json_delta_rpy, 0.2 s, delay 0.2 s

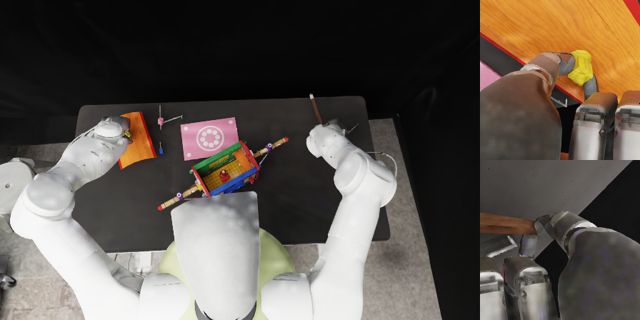R 598 -375 58, 41 21 -89, -17 97 15, 7, tips -37 -85 194, -35 -98 193, -20 -74 103, 1 -77 96, 20 -84 87. L 560 362 99, 1 8 -100, 94 34 3, 17, tips -42 80 196, -41 105 197, -20 74 102, 0 76 96, 18 82 86. Camera 58 -20 1217, 33 -2 -94, -3 -100 1

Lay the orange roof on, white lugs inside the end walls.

{"right": {"position": {"x": -0.2, "y": 2.9, "z": 3.3}, "rotation": {"roll": 2.2, "pitch": 0.4, "yaw": -0.8}, "grip": 0.00}, "left": {"position": {"x": -0.5, "y": -11.2, "z": 6.7}, "rotation": {"roll": 0.0, "pitch": -0.2, "yaw": -1.8}, "grip": 0.00}}
